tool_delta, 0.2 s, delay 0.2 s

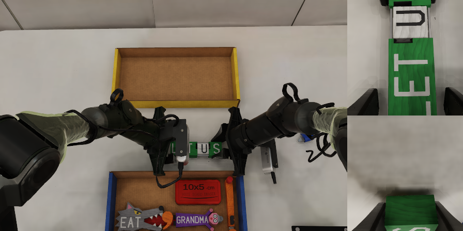R 91 835 270, -54 84 -1, -1 -2 -100, 35. L -13 835 271, 50 87 0, 0 0 -100, 56. Camera 857, -2 92 40, 100 2 0

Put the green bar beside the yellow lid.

R500500500500500500465 L501499500500500500444
